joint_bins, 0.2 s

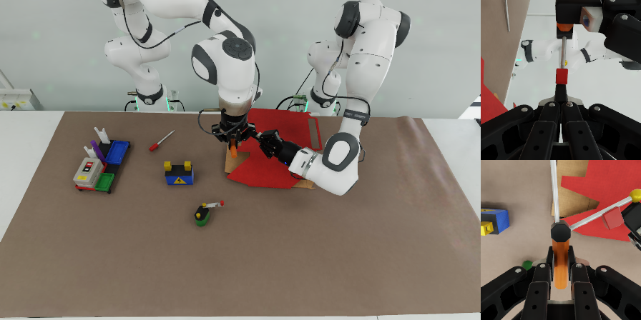R joints 19 9 20 -102 -4 110 -144, 476 -34 191, -1 -1 -100, -8 100 -1, 18. L joints -6 27 -14 -107 -68 78 44, 423 38 185, -61 -79 -1, 1 -2 100, 1. Camera 1059 -56 891, -60 5 -80, 3 100 4

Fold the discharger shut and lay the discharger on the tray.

128 128 128 128 128 128 130 1 128 128 128 128 128 128 127 2
